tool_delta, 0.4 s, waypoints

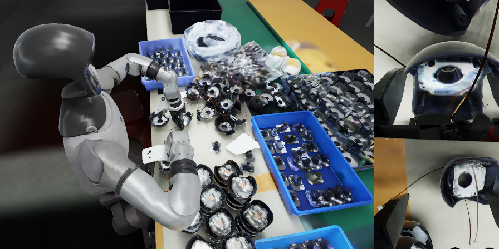R -62 618 336, -21 97 11, -16 -14 98, 80. L -26 678 583, 20 98 1, -3 0 100, 78. Camera 697, 0 77 64, 100 0 0

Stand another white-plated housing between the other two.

R500500500500500500501 L500502500500500500478
